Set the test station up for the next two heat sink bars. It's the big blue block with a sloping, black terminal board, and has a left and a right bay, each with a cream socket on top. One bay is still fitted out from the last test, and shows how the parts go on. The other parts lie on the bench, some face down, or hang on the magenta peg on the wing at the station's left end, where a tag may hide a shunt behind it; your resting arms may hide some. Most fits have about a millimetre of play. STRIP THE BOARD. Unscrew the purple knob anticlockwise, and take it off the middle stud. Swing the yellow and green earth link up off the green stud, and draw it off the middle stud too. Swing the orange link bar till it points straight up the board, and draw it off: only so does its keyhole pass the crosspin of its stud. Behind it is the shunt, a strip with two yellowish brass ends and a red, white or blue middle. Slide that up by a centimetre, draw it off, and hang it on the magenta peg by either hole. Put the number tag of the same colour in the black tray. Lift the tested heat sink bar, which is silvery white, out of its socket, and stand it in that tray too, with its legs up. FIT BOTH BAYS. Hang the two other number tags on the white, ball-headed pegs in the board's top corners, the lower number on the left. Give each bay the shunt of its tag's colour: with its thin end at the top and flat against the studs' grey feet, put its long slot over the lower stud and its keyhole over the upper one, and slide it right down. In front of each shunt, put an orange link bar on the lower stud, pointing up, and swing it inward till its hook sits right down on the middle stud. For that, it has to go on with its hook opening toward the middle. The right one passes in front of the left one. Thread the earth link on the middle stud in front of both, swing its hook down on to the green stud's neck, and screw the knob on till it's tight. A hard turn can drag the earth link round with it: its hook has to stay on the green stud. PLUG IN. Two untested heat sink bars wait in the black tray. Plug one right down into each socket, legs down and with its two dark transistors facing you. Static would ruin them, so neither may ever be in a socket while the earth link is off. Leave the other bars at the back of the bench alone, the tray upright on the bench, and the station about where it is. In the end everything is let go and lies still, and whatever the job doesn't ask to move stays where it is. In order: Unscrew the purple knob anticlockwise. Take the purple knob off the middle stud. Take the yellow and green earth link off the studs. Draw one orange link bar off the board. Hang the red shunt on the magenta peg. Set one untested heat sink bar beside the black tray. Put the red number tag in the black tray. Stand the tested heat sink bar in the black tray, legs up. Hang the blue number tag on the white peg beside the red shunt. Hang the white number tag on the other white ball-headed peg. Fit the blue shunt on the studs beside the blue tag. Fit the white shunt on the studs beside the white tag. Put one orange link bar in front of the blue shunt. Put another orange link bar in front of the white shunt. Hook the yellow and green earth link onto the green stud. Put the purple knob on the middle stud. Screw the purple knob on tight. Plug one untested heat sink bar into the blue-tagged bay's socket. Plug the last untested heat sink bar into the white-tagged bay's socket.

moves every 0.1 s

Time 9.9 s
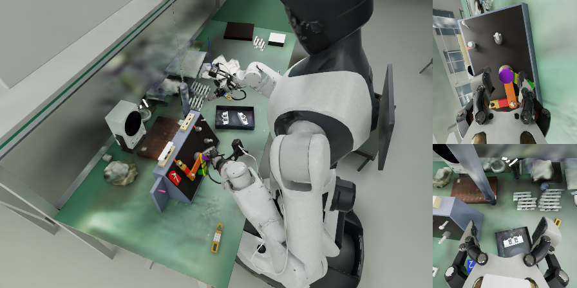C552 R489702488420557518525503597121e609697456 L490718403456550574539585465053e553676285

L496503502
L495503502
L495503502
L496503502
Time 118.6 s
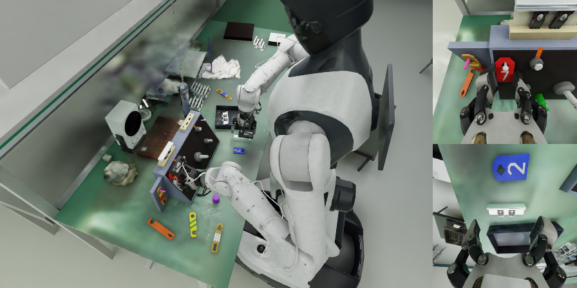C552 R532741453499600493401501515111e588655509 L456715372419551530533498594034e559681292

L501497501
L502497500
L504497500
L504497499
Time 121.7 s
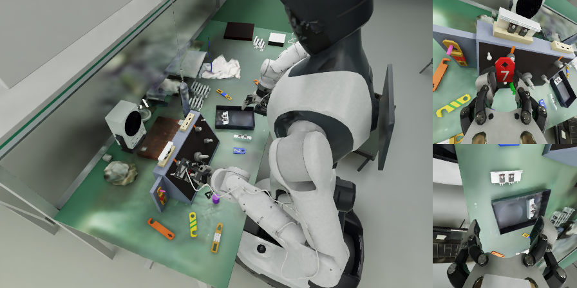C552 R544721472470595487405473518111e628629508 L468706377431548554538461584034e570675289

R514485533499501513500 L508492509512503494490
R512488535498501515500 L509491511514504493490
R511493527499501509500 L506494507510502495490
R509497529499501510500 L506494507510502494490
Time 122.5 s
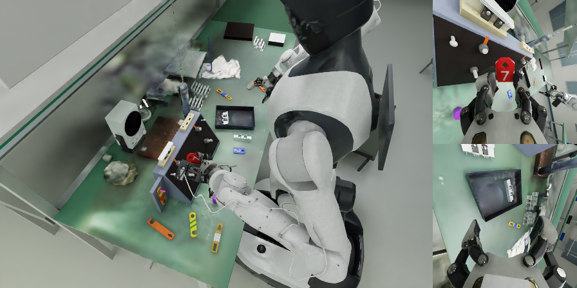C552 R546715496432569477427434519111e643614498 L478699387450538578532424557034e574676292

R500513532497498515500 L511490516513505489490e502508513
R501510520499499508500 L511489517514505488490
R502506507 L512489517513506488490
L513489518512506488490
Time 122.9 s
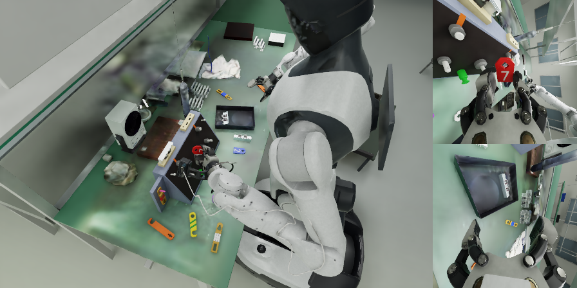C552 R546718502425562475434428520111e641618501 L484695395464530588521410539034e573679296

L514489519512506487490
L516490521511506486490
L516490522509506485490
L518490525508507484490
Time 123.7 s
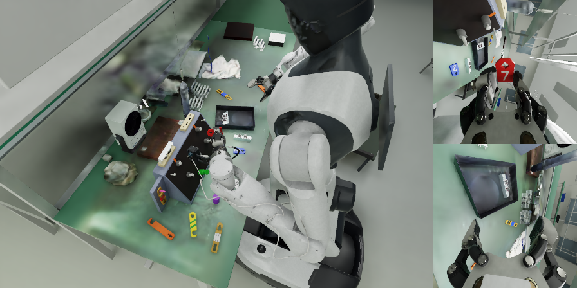C552 R546718502425562475434428520111e641618501 L500688414493521597480404520034e567686306

L521492530501505483490
L513494520501503490490
L513495521499502491490
L518499527496502485490
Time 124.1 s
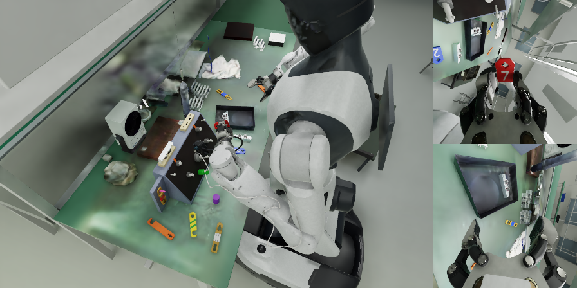C552 R546718502425562475434428520111e641618501 L507688423501525597462410523034e566689313

L514495521498502490490
L513497521496500490490
L516501527493499486490
L513496521497501491490
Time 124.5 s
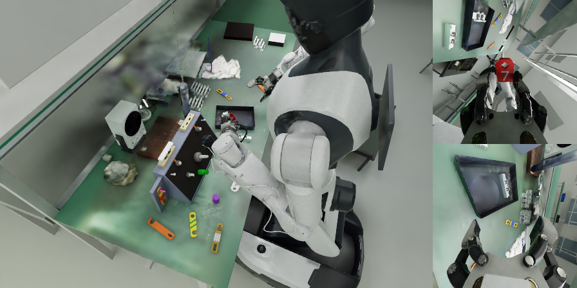C552 R546718502425562475434428520111e641618501 L513688432506531595448420530034e564691321

L513501520495500492490
L508503514495499494490
L517509520490500490490e442501479
L519513525487498488490e445501498
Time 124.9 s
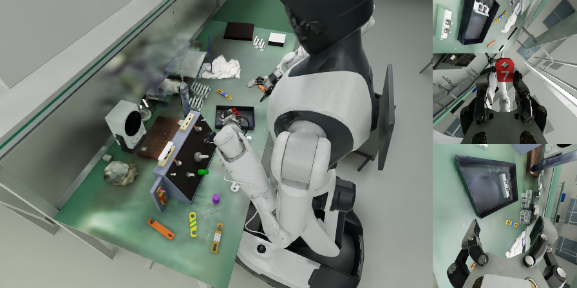C552 R546718502425562475434428520111e641618501 L516688439508537593437430533034e551692318

L521513530485497487490e460503519
L521516531484496487490e479505535
L520515532485495487490e497505547
L519514531487494489490
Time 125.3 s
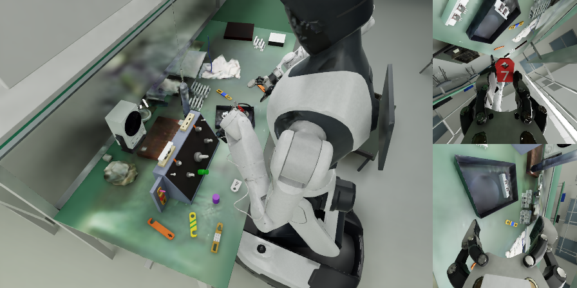C552 R546718502425562475434428520111e641618501 L523696450509555583424450541034e544693330

L516514529487493489490
L517516528487492489490e506497541
L516519528487492489490e496495534
Re499500500 L509512516492497495490e490497518
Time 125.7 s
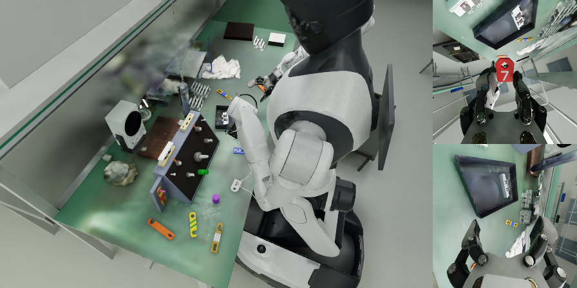C552 R546718502425562475434428520111e641618501 L529703460510568573413470540034e547692345

L508512517493496495490
Re499500500 L503511511495496497490e489497510
L509513516493495495490e488495516
L504512511493496497490
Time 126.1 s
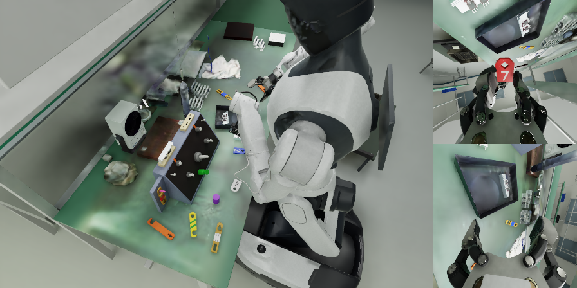C552 R546718502425562475434428519111e641618501 L531708465509574566409479536034e544691351

L509516516492496496490
Re500500500 L504511511495496497490e487495511
L508515514494495496490e485493514
L503517512493495498490
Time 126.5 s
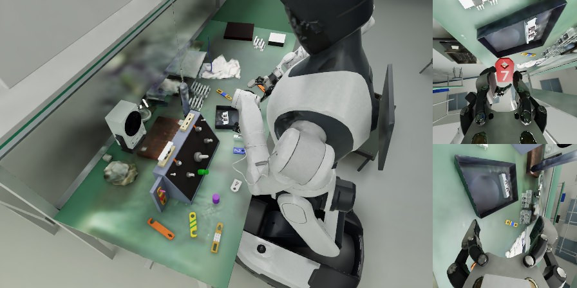C552 R546718502425562475434428519111e641618501 L533715470509579560406487530034e540689357

Re500500500 L504509508496499499490e489495510
L504513511495497498490e488493513
Re500500500 L501512508495497499490e488494510
L505517512494496498490
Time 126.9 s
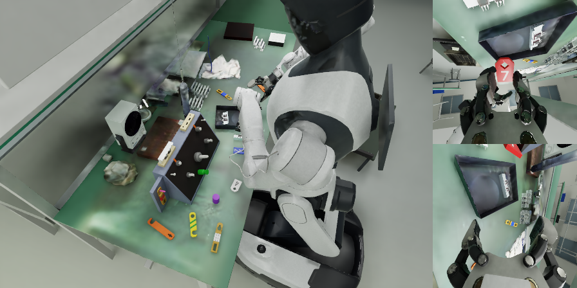C552 R546718502425562475434428519111e641618501 L535720473508583555404492527033e537686362

L504521516493494497490
L505515511495496497490e491490515
L503512509496497498490e486491511
L500515509496497500490
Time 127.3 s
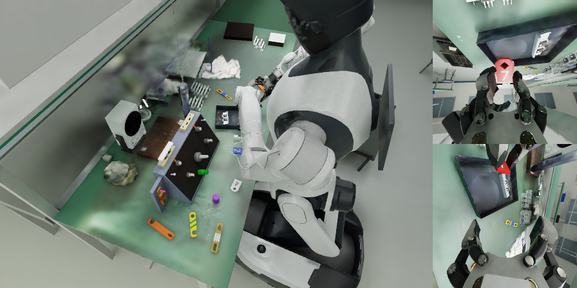C552 R546718502425562475434428519111e641618501 L536727478508587549402498521033e535683368

L502515508496497499490
L503511507497498499490
L502509507497498499490e488491510
L501506506e485490508
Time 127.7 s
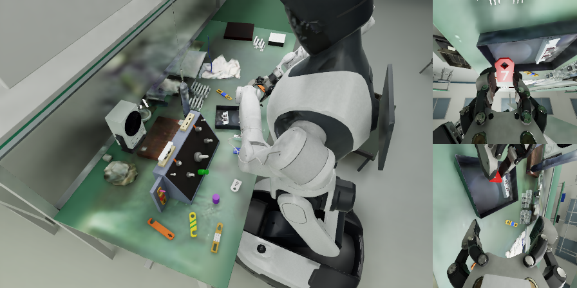C552 R546718502425562475434428519111e641618501 L538731480509589546402501517033e534680372

L497505504499500502490
L499506502498499500490
L501505503
L502503505499499499490e491492507
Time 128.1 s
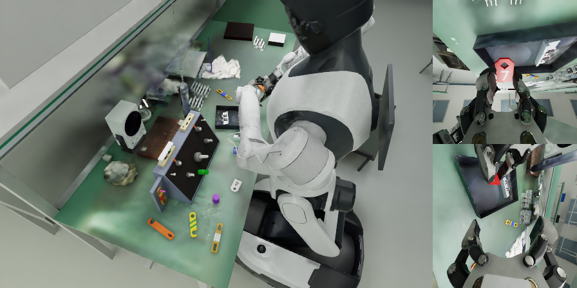C552 R546718502425562475434428519111e641618501 L538734481509589544401502516033e532678374

L501504504499498499490e489492507
L497503502
L498502500
hold
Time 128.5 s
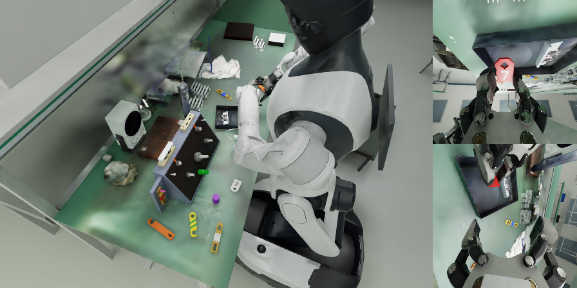C552 R546718502425562475434428519111e641618501 L538735482508590543401502515033e530676375

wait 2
L500502501
L500504501
L501505500
L501505500
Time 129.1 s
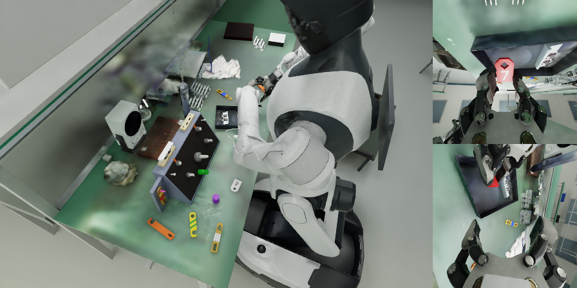C552 R546718502425562475434428519111e641618501 L537737482508590543401502515033e529676375

L501505500e493497501
L502506500e492496501
L497506500
L498507499
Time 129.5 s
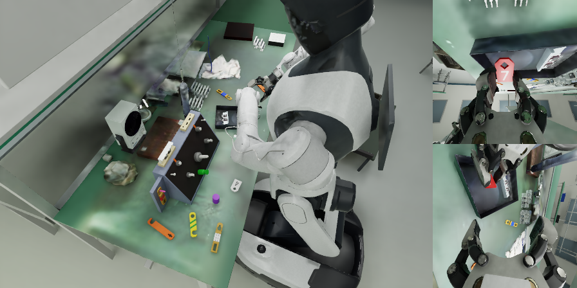C552 R546718502425562475434428519111e641618501 L538739482508590544401502515033e528675375

L500506500500501500490
L501506500
L500506500
L501505500e494498500
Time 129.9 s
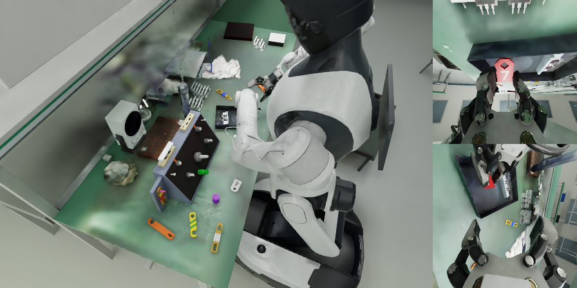C552 R546718502425562475434428519111e641618501 L538741482509590544401502516033e528675376

L502505500501500500490e494497500
L498506500
L498506499
L500505500
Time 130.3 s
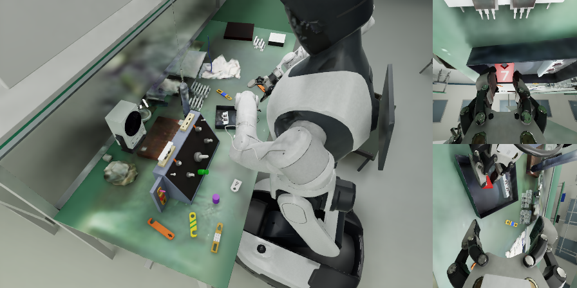C552 R546718502425562475434428519111e641618501 L537743482508589544401502515033e526675376

L501505500
L501505500
L502505500
L502504500
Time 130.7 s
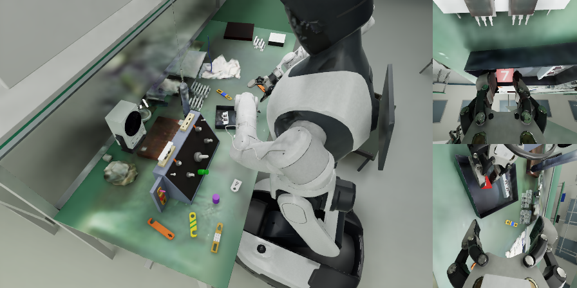C552 R546718502425562475434428519111e641618501 L537745482508589544401502515033e527675376

L502503501e496496502
L502503501e495496502
L499502500
L500502499
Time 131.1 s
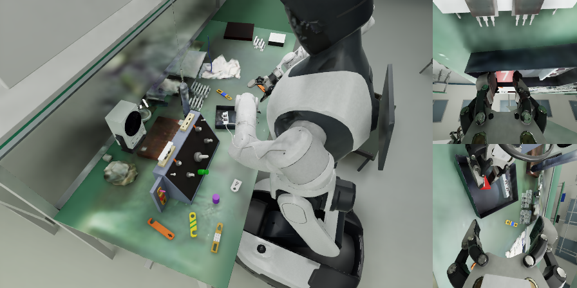C552 R546718502425562475434428519111e641618501 L538746483509589545401502516033e526674376

L500500500
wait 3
L500500500500500500514
L500500500500500500507
hold
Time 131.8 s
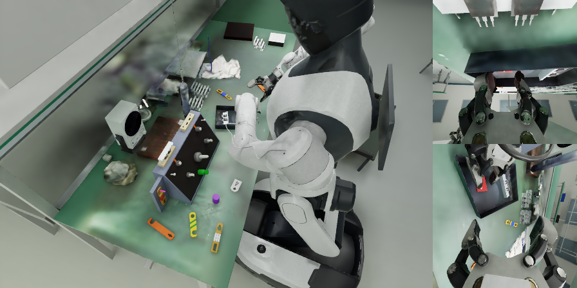C552 R546718502425562475434428519111e641618501 L538746483509589544401502516041e526673376

hold
hold
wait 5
L500491500
L500482500
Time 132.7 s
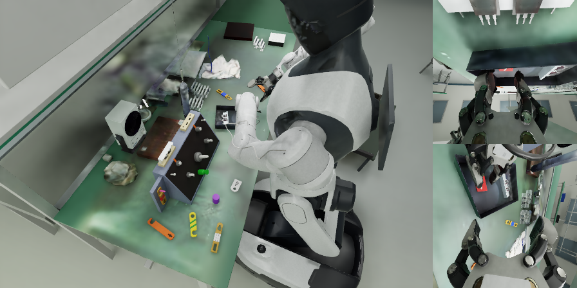C552 R546718502425562475434428519111e641618501 L538744482509589544401502516040e525673376

L499473501
L499469501
L490459494500506503540
L481452487499513507540
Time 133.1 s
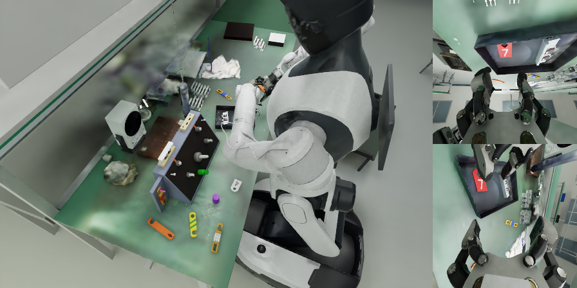C552 R546718502425562475434428519111e641618501 L536730480509590542402499522062e519672374

L469456478499515509540
L466463471499516510540
L467475471499513509529
L473482475500511508514
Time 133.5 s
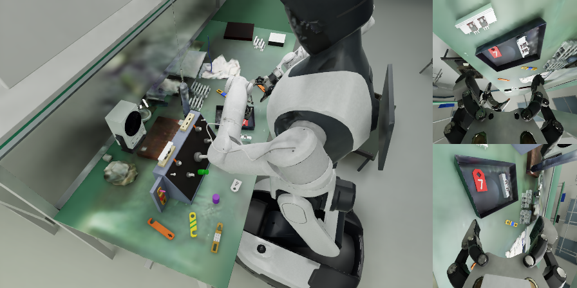C552 R546718502425562475434428519111e641618501 L524718469506592538410488542112e507668367

L476485475499510507500e470485480
L485490484500506505500e476483488
L482491484500507507500
L481491477499510507500
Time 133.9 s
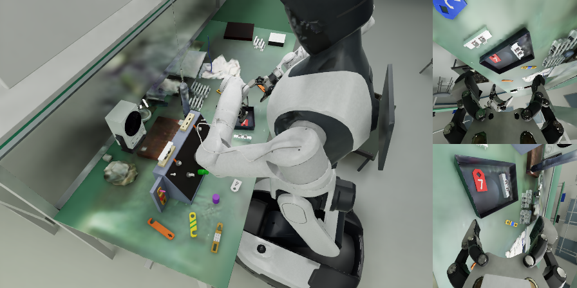C552 R546718502425562475434428519111e641618501 L517713461503593537417481553113e497663360

L475489474499509508500
L476489474499510508500e475478478
L477489474499511509500e474473477
L476489476499510509500
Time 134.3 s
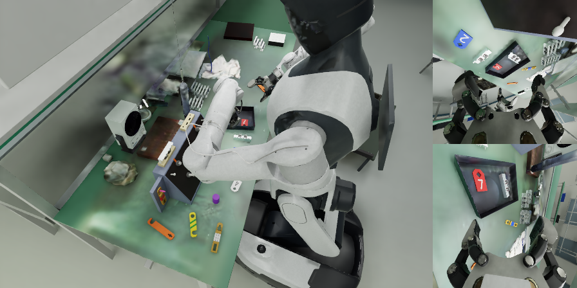C552 R546718502425562475434428519111e641618501 L508709450497593535429473565113e488656351

L479490476499510509500
L478490474499510510500
L481492478499509509500e485477479
L481492478499509509500e486474479
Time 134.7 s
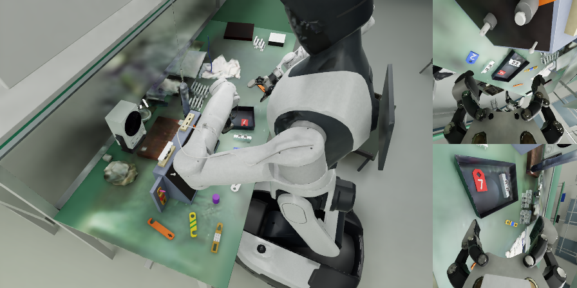C552 R546718502425562475434428519111e641618501 L500706441490593535442466574113e483649342

L477491474498511511500
L481493479499508509500
L482493479499508509500
L481493474498511512500e493478475
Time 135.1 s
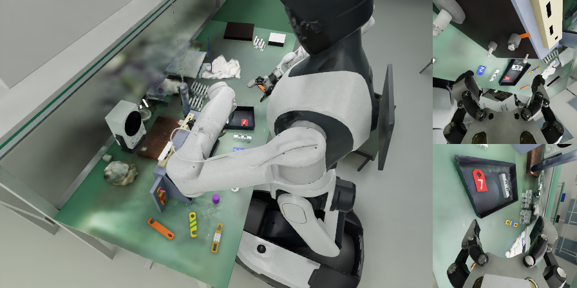C552 R546718502425562475434428519111e641618501 L492703432482592535459460582113e480642334

L484495480499507509500e494478482
L484494480498507510500
L480492475497510513500
L487495483498507509500
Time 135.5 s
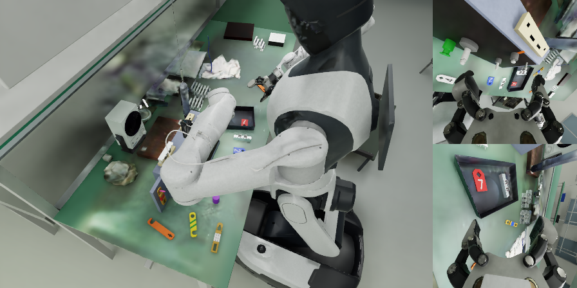C552 R546718502425562475434428519111e641618501 L485700423471589536475457587113e479635325

L487496483498506509500
L483494477498510513500e499476479
L479493472497510515500e500471477
L479493472495509517500
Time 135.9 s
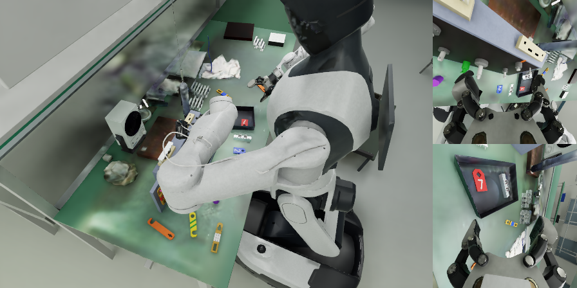C552 R546718502425562475434428519111e641618501 L477697414459583537495457590113e479628317

L481494474495508517500
L483495475496508516500
L484496476495507516500e503479486
L485496476494506516500e502476492
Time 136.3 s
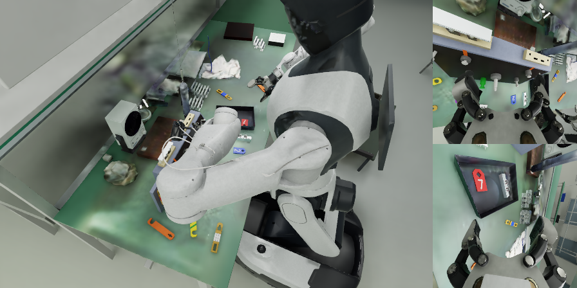C552 R546718502425562475434428519111e641618501 L469695405444574538515465592113e481623310

L483494478494506518500
L484495477494505518500
L486497478494504517500
L487498479494503516500e500487503
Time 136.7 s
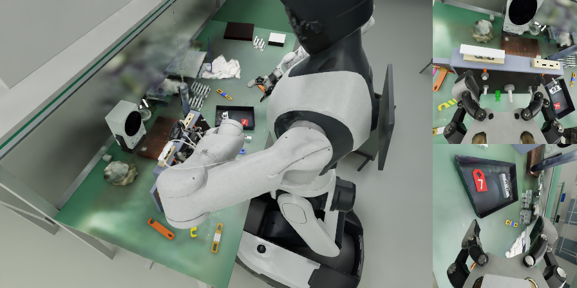C552 R546718502425562475434428519111e641618501 L462692397428559537529478593113e482620307

L493500487496501509500e498483509
L494498490496502509500
L492497490496502512500
L494500489495501510500e497494511
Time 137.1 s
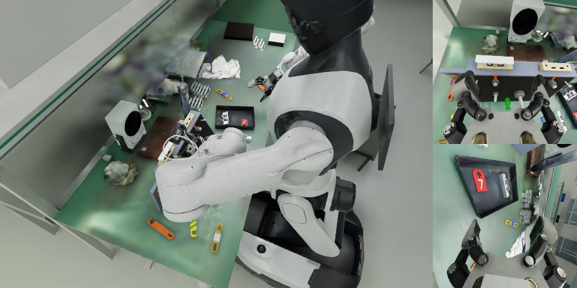C552 R546718502425562475434428519111e641618501 L459691392420549535534488593113e481616310

L498502493497500505500e496488515
L496498495498500506500
L495498495497500506500
L496501494497500505500e497492514
